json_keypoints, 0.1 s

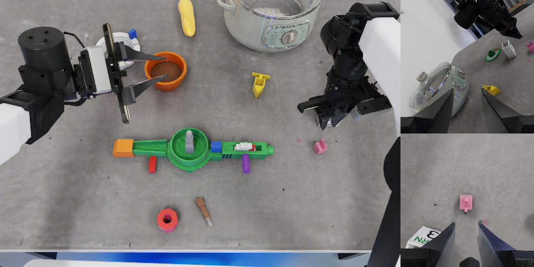R 361 -273 89, -22 -8 -97, -31 95 0, 21. L 379 75 235, 37 -91 -16, -76 -19 -63, 28. Camera 4 -1 706, 46 0 -89, 3 -100 2
{"right": {"points": [388.0, -264.0, 206.0, 367.7, -292.6, 89.4, 355.0, -253.8, 89.2]}, "left": {"points": [334.2, 184.6, 254.6, 360.3, 70.2, 219.9, 396.8, 79.5, 250.1]}}

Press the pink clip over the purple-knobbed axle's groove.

{"right": {"points": [386.2, -265.2, 204.2, 362.9, -293.6, 88.1, 350.5, -254.9, 88.3]}, "left": {"points": [338.4, 189.6, 260.7, 355.8, 72.7, 228.4, 392.9, 79.8, 260.2]}}
